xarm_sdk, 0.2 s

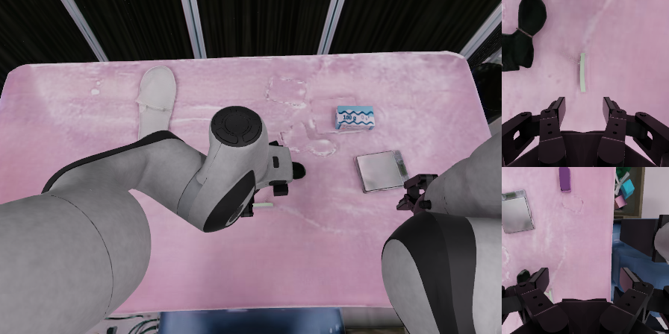R 325 -248 305, -2 1 -100, -100 -3 2, 85. L 436 21 123, 0 0 -100, -99 -12 0, 46. Camera 216 -15 858, 37 4 -93, 5 -100 -2
right.set_servo_cartesian([325.5, -247.6, 305.4, 178.7, 0.3, -88.6])
right.set_gripper_position(849)
left.set_servo_cartesian([435.6, 21.3, 123.4, -179.9, -0.2, -83.3])
left.set_gripper_position(460)

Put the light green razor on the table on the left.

left.set_servo_cartesian([447.9, 6.4, 87.1, -180.1, -0.2, -82.7])
left.set_gripper_position(459)
